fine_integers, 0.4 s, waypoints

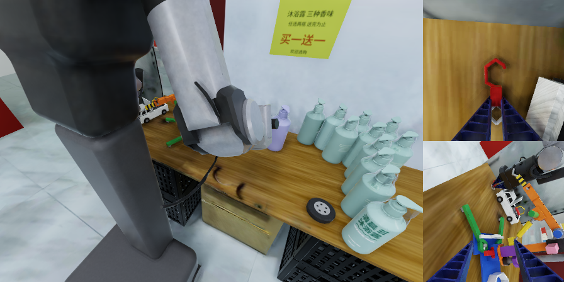R 239 -116 156, 8 93 -36, 51 27 81, 59. L 261 300 12, 0 31 -95, 100 3 0, 14. Camera -279 -440 585, 69 33 -64, 44 -90 1
23913,-11642,15556,-7021,-23052,-16138,5896,26076,30032,1248,-20213,-20785,-3275,1426

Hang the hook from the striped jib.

23928,-11640,15578,-7017,-23056,-16146,5993,26006,29932,2911,-20252,-20818,-3265,0
